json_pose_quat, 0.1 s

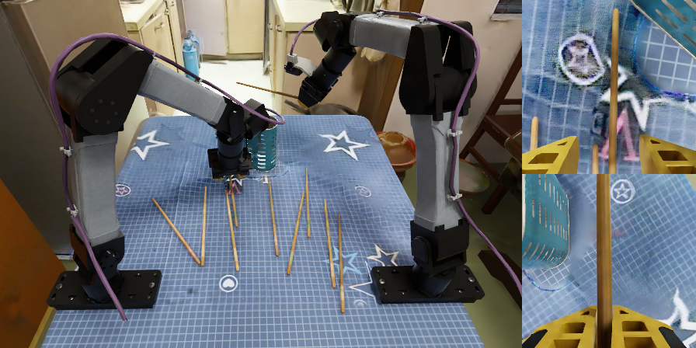R 449 -113 175, 28 39 -88, 84 -53 4, 5. L 302 89 46, 38 9 -92, 18 -98 -2, 36. Camera -319 21 582, 76 -2 -65, -2 -100 0
{"right": {"position": [0.449, -0.113, 0.175], "rotation": [0.103, -0.847, -0.471, -0.225], "gripper": 0.005}, "left": {"position": [0.302, 0.089, 0.046], "rotation": [0.030, -0.976, -0.086, -0.197], "gripper": 0.036}}

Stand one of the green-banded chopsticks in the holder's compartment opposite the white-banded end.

{"right": {"position": [0.442, -0.108, 0.179], "rotation": [0.125, -0.845, -0.474, -0.215], "gripper": 0.000}, "left": {"position": [0.306, 0.089, 0.038], "rotation": [0.024, -0.975, -0.087, -0.202]}}
